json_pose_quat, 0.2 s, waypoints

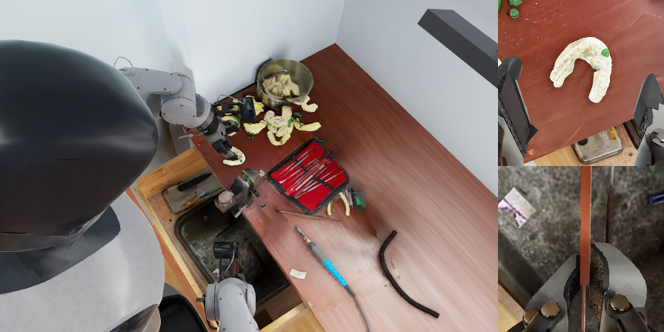R 257 -50 -132, 21 34 -92, 87 -50 1, 6. L 426 227 66, 43 -19 -88, -40 -92 0, 72. Camera 139 -319 994, 27 43 -86, 85 -53 0
{"right": {"position": [0.257, -0.050, -0.132], "rotation": [0.098, -0.847, -0.490, -0.180], "gripper": 0.006}, "left": {"position": [0.426, 0.227, 0.066], "rotation": [0.052, 0.949, -0.199, 0.238], "gripper": 0.072}}

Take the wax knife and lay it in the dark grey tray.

{"right": {"position": [0.256, -0.050, -0.133], "gripper": 0.022}, "left": {"position": [0.426, 0.227, 0.065], "rotation": [0.052, 0.949, -0.201, 0.238], "gripper": 0.073}}
